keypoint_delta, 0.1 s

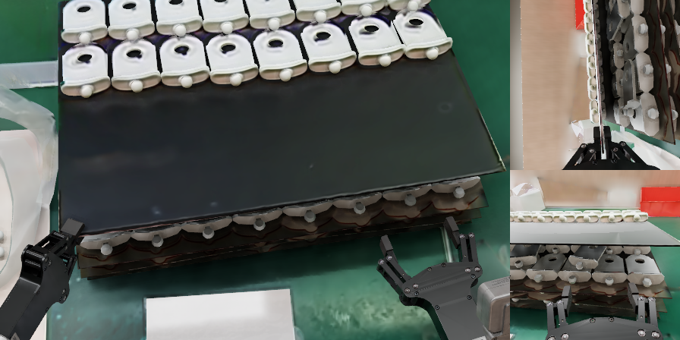R 184 804 288, -29 12 95, 96 0 29, 70. L -193 765 283, 38 17 91, 3 98 -20, 4. Camera 905, 0 91 42, 100 0 0

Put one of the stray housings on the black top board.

R445500494534498525550498495 L500500500500496501500505499
